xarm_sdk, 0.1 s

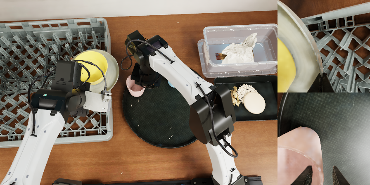R 371 -11 90, 0 5 -100, -34 -94 -4, 24. L 304 192 170, 40 -8 -91, -90 18 -40, 2. Camera 28 28 885, 37 -1 -93, -5 -100 0
right.set_servo_cartesian([370.8, -11.5, 90.0, -177.5, 1.1, -19.8])
right.set_gripper_position(222)
left.set_servo_cartesian([303.5, 192.2, 170.4, -156.1, 0.2, -101.3])
left.set_gripper_position(22)

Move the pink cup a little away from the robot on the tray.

right.set_servo_cartesian([370.9, -11.4, 90.0, -177.4, 1.0, -19.8])
right.set_gripper_position(218)
left.set_servo_cartesian([303.5, 192.1, 170.4, -156.1, 0.2, -101.4])
left.set_gripper_position(0)
